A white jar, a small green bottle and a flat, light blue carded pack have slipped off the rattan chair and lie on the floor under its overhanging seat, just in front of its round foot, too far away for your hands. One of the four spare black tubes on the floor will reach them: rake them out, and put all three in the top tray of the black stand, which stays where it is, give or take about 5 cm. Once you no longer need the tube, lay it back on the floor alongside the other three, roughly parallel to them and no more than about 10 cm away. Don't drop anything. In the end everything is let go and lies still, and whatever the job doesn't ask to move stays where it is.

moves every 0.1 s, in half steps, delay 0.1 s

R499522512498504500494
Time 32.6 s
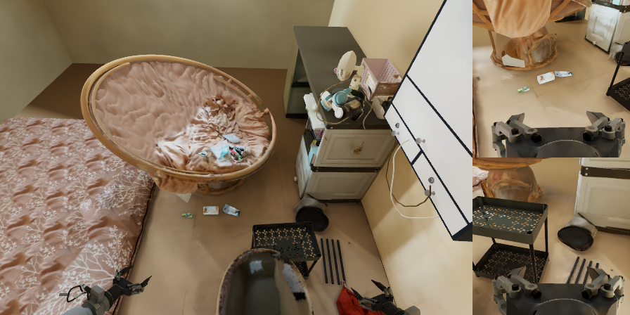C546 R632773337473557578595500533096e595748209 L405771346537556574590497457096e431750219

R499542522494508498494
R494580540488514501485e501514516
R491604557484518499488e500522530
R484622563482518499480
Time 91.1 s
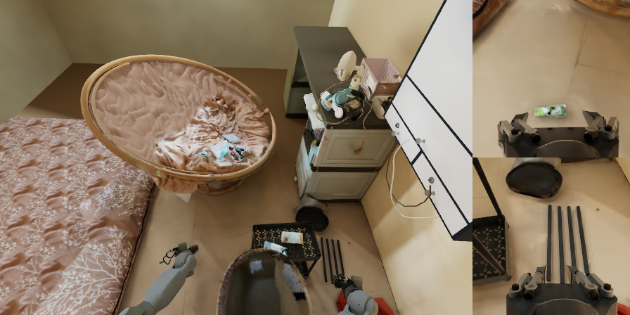C546 R631830362506579561599500490032e567770248 L430853404482580557595499532086e413753285

L490528505
L498508502e512508499
Le508506496
hold
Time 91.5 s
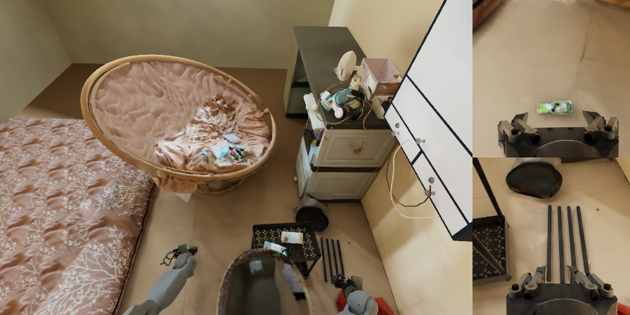C546 R631830362506579561599500490032e567770248 L429856405481580557595499532086e416754286

hold
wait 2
L494514506
L493526514
L489532521
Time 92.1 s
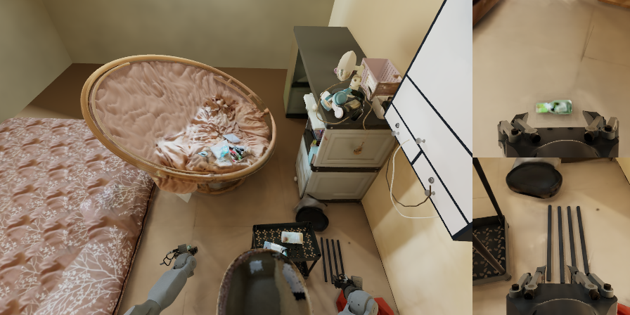C546 R631830362506579561599500490032e567770248 L428860407482580557595498533086e418755289

L489536525
L487534521
L487528517
L490514509500498502460
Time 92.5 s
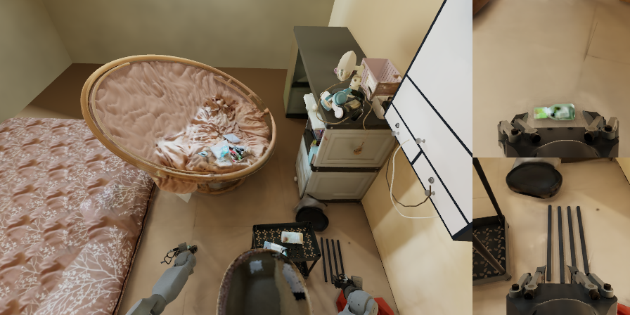C546 R631830362506579561599500490032e567770248 L427866411481580557594499533081e422756293

L496504504500498502460
L500500502500500500460
L500498502500500500460
L500498502500500500460
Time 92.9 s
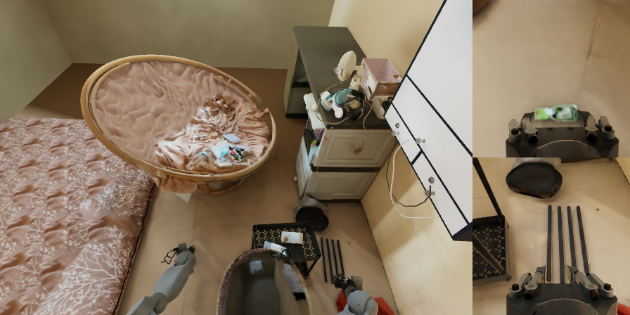C546 R631830362506579561599500490032e567770248 L427866411481580557594499533064e423756294

L500498502500500500460
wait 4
L500478500
L502456498
L512420495
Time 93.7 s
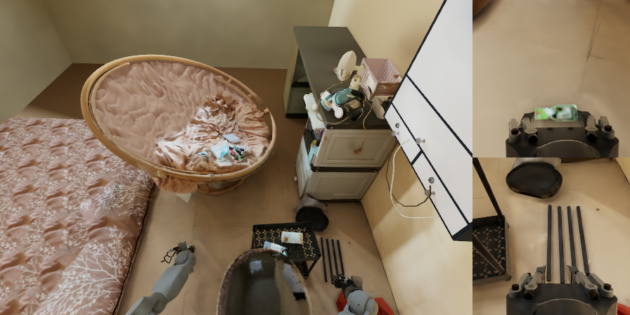C546 R631830362506579561599500490032e567770248 L426860410480580556594500534064e419755291

L524394493502504500490
L554380499504512498490
L578380499504514498490e478494471
L598390498504518498490e493500482
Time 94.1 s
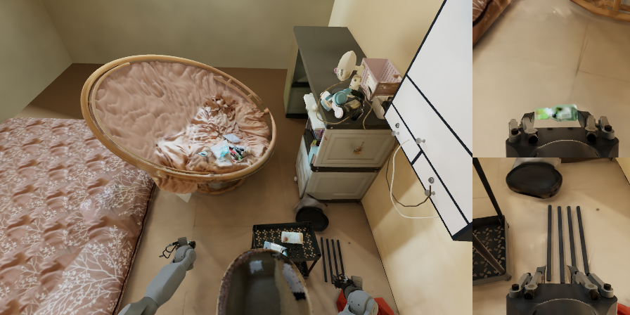C546 R631830362506579561599500490032e567770248 L434840409482580557596501529064e413753287

L606400500504520498490
L604404498504520498490
L606402498504520498490
L608400498504520498490e494486530
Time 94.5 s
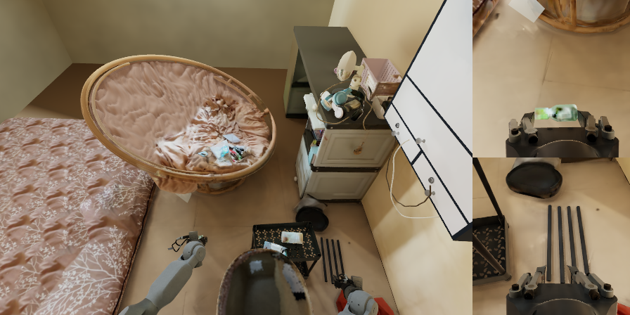C546 R631830362506579561599500490032e567770248 L457818407492580560599499514064e413752288

L610402498504520498490e496484540
L602404498504520500490
L606406496504520498490
L614410495504520498490
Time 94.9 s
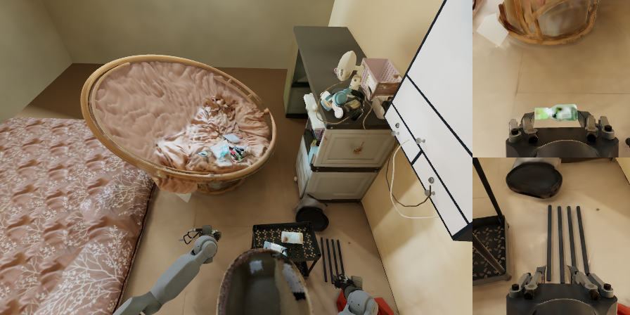C546 R631830362506579561599500490032e567770248 L475802407500579561600499501064e414750295

L616414495504520500490e524486567
L624426495502520498490e523474579
L622434497504520500490
L630448492502520500490
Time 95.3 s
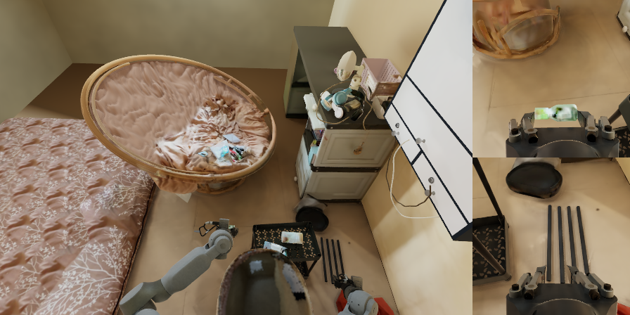C546 R631830362506579561599500490032e567770248 L499786406508578562599499488064e422748308

L636458490502522500490e554478573
L632468494502520500490e560478569
L630478494502518500490
L626486493502518500490
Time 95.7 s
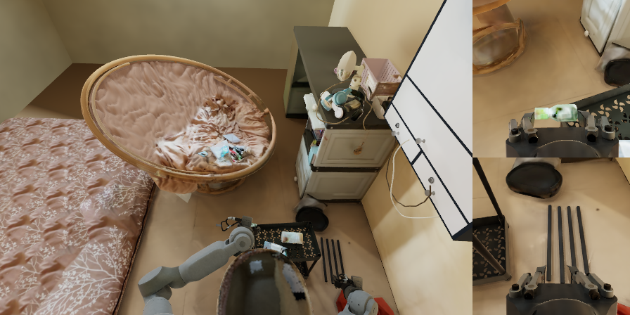C546 R631830362506579561599500490032e567770248 L528779404518577561596499473064e435745320

L618490493500516502490
L590518497500512500490e545474541
L564542498502510500490e520474531
L522570501
